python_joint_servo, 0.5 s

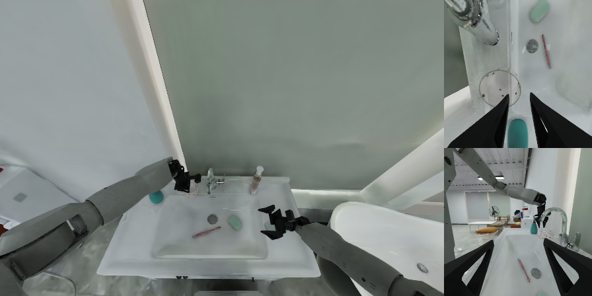R joints -11 -44 51 75 -64 43 75, 404 -131 327, 2 96 28, 100 -2 1, 89. L joints 46 46 -71 -76 -3 23 62, 596 245 271, 0 -21 -98, -100 -1 1, 36. Torso joints -112. Base. Camera 159 58 1039, 71 -1 -71, 0 -100 1
right.servo_j([-0.185, -0.774, 0.889, 1.311, -1.113, 0.742, 1.302])
right.gripper.move(0.089)
left.servo_j([0.803, 0.799, -1.236, -1.322, -0.051, 0.397, 1.079])
left.gripper.move(0.036)
torso.move(-0.112)
base.move(0.000, 0.000, 0.000)

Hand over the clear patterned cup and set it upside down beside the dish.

right.servo_j([-0.178, -0.772, 0.902, 1.311, -1.111, 0.740, 1.302])
right.gripper.move(0.090)
left.servo_j([0.803, 0.798, -1.236, -1.320, -0.051, 0.394, 1.079])
